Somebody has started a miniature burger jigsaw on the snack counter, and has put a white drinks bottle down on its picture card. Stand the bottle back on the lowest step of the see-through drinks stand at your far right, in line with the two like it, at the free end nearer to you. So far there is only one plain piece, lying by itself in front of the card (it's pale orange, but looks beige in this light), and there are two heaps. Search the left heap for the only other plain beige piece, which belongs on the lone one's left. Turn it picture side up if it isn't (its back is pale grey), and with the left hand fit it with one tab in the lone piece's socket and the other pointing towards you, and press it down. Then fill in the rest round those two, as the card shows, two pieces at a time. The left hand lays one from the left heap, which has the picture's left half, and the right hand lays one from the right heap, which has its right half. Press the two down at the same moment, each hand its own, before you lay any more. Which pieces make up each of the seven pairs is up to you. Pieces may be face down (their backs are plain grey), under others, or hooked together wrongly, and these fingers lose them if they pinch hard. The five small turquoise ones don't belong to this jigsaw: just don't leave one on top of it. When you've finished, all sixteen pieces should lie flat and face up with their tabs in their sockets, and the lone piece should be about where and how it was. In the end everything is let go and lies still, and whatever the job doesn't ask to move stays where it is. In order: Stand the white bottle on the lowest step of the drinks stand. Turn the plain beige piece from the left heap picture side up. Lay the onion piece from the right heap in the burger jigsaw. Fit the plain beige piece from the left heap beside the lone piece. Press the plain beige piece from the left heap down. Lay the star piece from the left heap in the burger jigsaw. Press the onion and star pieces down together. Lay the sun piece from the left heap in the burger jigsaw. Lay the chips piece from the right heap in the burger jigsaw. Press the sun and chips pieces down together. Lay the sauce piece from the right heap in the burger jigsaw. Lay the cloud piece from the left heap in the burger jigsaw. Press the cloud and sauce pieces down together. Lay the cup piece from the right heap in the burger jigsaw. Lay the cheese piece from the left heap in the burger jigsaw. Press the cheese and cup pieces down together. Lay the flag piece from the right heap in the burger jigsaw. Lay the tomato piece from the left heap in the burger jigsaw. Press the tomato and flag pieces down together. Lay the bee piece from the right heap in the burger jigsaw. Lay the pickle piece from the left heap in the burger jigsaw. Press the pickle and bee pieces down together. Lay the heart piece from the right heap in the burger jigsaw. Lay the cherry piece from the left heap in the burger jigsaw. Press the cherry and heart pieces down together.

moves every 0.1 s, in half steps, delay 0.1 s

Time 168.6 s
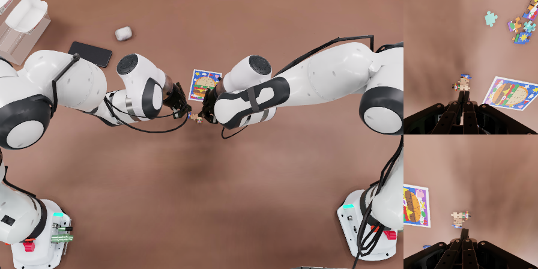C570 R498812382458591497508500400000e598676340 L488812388542591503493500600000e402673332

L501506503
L503506504
L504504502
L504504502
L504504502
L504504502
L505504503
L504504502
R510504503500494496500 L502504505499512502500
R519504508501486489500 L498504508499522506500
R529502513505472482523 L495504513501536512526
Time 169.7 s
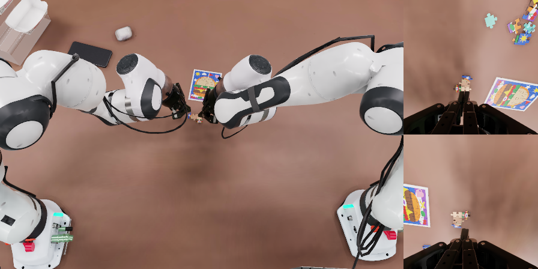C570 R498812381459591496509499400000e598676340 L487813387541591502497500600000e402672332

R534496521509460475523 L495500518501546514527
R542490527513452471522 L498498517504556518525
R547486530515446467509 L500498516505564521513
R559486534521442466500 L502498517509572521500
R568488539523438465500 L502502522512578520500
